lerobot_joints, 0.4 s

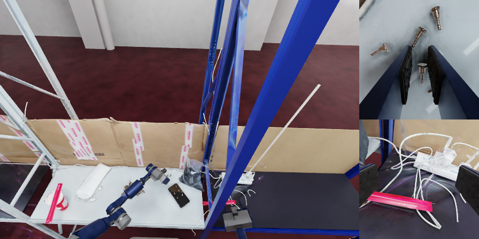R joints -138 69 119 -144 33 34 -15, 388 -400 127, 93 -1 -37, 10 -96 27, 86. L joints -133 -117 121 -39 -5 68 2, 590 35 16, 27 -23 -94, -67 -74 -1, 16. Camera -43 -56 1281, 70 -1 -71, 1 -100 2
{"right_j1.pos": -137.9, "right_j2.pos": 69.5, "right_j3.pos": 119.5, "right_j4.pos": -144.4, "right_j5.pos": 33.0, "right_j6.pos": 33.6, "right_j7.pos": -14.6, "right_grip.pos": 100, "left_j1.pos": -133.4, "left_j2.pos": -117.0, "left_j3.pos": 120.9, "left_j4.pos": -38.9, "left_j5.pos": -4.6, "left_j6.pos": 67.5, "left_j7.pos": 2.4, "left_grip.pos": 19}

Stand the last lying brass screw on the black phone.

{"right_j1.pos": -137.9, "right_j2.pos": 69.5, "right_j3.pos": 119.5, "right_j4.pos": -144.4, "right_j5.pos": 33.0, "right_j6.pos": 33.6, "right_j7.pos": -14.6, "right_grip.pos": 100, "left_j1.pos": -133.4, "left_j2.pos": -117.0, "left_j3.pos": 120.9, "left_j4.pos": -38.8, "left_j5.pos": -4.6, "left_j6.pos": 67.5, "left_j7.pos": 2.4, "left_grip.pos": 0}
